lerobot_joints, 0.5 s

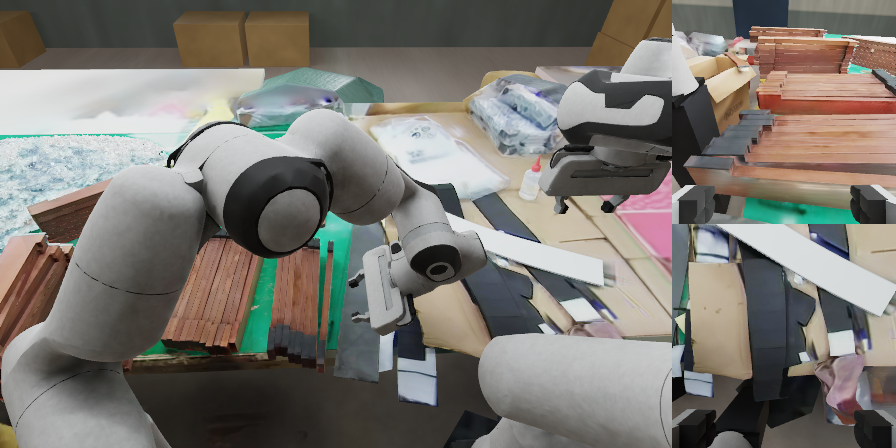R joints -9 -35 -16 -147 -10 111 25, 320 -470 366, -3 2 -100, 1 -100 -2, 78. L joints -49 37 -12 -103 32 86 -122, 319 -58 124, 3 83 -56, 100 -1 4, 78. Camera -218 24 800, 76 -5 -65, -6 -100 1
{"right_j1.pos": -9.2, "right_j2.pos": -35.1, "right_j3.pos": -16.1, "right_j4.pos": -146.8, "right_j5.pos": -9.6, "right_j6.pos": 110.7, "right_j7.pos": 25.4, "right_grip.pos": 100, "left_j1.pos": -49.1, "left_j2.pos": 36.9, "left_j3.pos": -12.1, "left_j4.pos": -103.2, "left_j5.pos": 31.6, "left_j6.pos": 86.1, "left_j7.pos": -121.7, "left_grip.pos": 100}

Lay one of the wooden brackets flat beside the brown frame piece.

{"right_j1.pos": -9.2, "right_j2.pos": -35.1, "right_j3.pos": -16.1, "right_j4.pos": -146.8, "right_j5.pos": -9.6, "right_j6.pos": 110.7, "right_j7.pos": 25.4, "right_grip.pos": 100, "left_j1.pos": -61.0, "left_j2.pos": 47.7, "left_j3.pos": -11.5, "left_j4.pos": -99.6, "left_j5.pos": 31.6, "left_j6.pos": 72.6, "left_j7.pos": -130.2, "left_grip.pos": 100}
